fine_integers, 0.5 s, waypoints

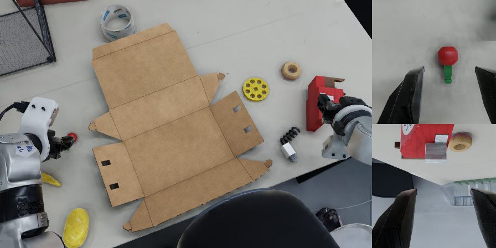R 234 -326 131, 67 -37 -64, 48 88 0, 44. L 385 218 54, 38 -28 -88, -59 -80 0, 42. Camera 94 45 674, 34 -13 -93, -36 -93 0
23381,-32644,13149,5694,22100,-2609,4435,38499,21778,5449,27612,-9097,6897,4207

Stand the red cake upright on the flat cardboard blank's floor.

25360,-34318,8706,5633,22147,-2781,4414,39764,20580,1257,27679,-8991,6917,4228
